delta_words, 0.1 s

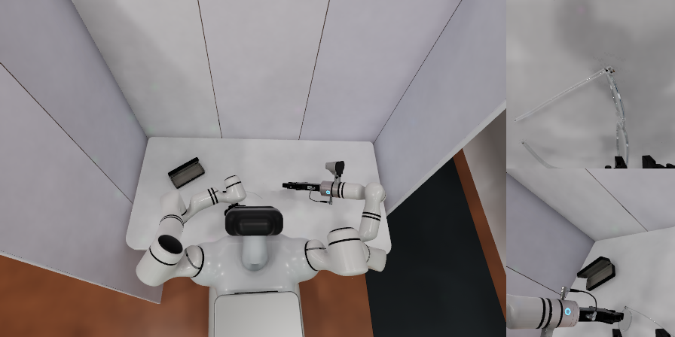R 131 1100 520, -84 45 31, 55 72 43, 41. L -102 1272 553, -9 94 33, -100 -8 -4, 25. Camera 1336, -1 88 48, 100 1 0

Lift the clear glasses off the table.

R tipaway 0 close 1 L right 3 down 3 away 3 tipaway 0 close 1
